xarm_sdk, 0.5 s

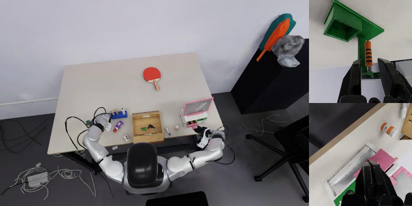R 266 -317 72, 53 46 -71, 15 78 61, 0. L 344 346 74, 20 62 -76, -95 31 1, 23. Camera -134 -40 1051, 54 -2 -84, -5 -100 -1
right.set_servo_cartesian([266.4, -316.6, 71.9, 139.4, 20.1, 152.3])
right.set_gripper_position(0)
left.set_servo_cartesian([344.1, 346.4, 73.9, 179.5, 40.5, -108.6])
left.set_gripper_position(232)

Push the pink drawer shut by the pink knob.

right.set_servo_cartesian([284.9, -313.1, 75.9, 138.8, 21.1, 152.4])
left.set_servo_cartesian([344.2, 346.3, 74.0, 179.5, 40.5, -108.6])
left.set_gripper_position(242)
